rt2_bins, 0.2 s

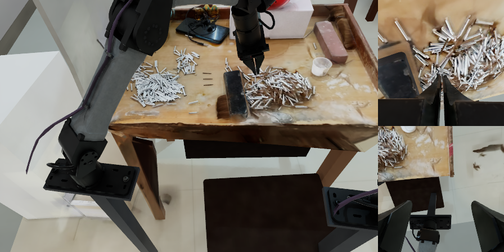R 273 -357 320, 48 -2 -88, 1 -100 2, 87. L 369 -58 47, 24 -24 -94, 9 -96 26, 3. Camera -241 2 558, 60 15 -79, 15 -99 -7

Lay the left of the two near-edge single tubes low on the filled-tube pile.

0 128 128 128 128 128 128 0 130 125 123 128 128 128 255
